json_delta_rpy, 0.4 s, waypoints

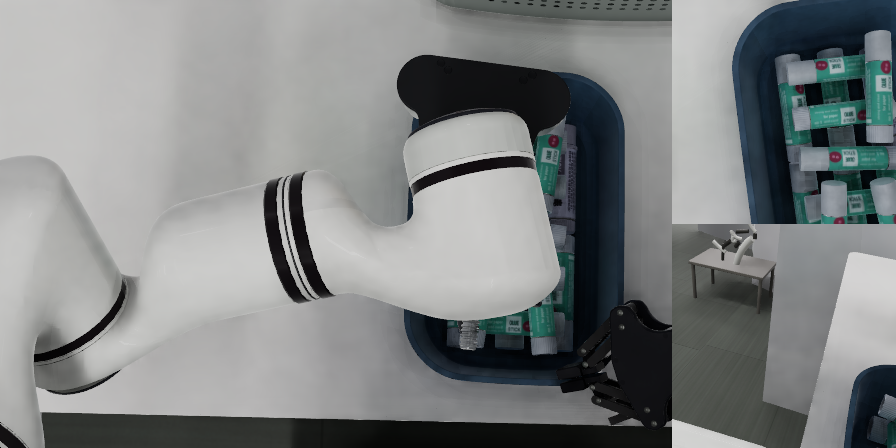R 175 -82 64, -15 81 -57, 95 28 14, 3. L 239 -11 90, 0 -1 -100, -18 -98 1, 29. Camera 140 -2 903, 18 12 -98, 2 -99 -12

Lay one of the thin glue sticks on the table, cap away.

{"right": {"rotation": {"roll": -0.1, "pitch": 0.0, "yaw": 0.0}, "grip": 0.00}, "left": {"position": {"x": -1.3, "y": -1.3, "z": -25.1}, "rotation": {"roll": 0.4, "pitch": -0.5, "yaw": 0.0}, "grip": 0.45}}
